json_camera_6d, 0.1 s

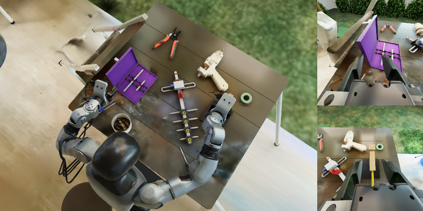R 259 -1 1089, 44 -40 81, 81 56 -17, 45. L -209 -96 1222, 39 -68 62, 91 38 -15, 44. Camera 1237, -1 -29 -96
{"right": {"position": [0.259, -0.001, 1.089], "rotation": [0.382, -0.728, -0.569, 0.814, 0.557, -0.167], "gripper": 0.045}, "left": {"position": [-0.209, -0.096, 1.222], "rotation": [0.135, -0.624, -0.770, 0.911, 0.384, -0.151], "gripper": 0.044}}

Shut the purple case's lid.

{"right": {"position": [0.261, 0.000, 1.087], "rotation": [0.377, -0.730, -0.570, 0.814, 0.555, -0.172], "gripper": 0.046}, "left": {"position": [-0.223, -0.100, 1.225], "rotation": [0.144, -0.621, -0.770, 0.926, 0.360, -0.117], "gripper": 0.044}}
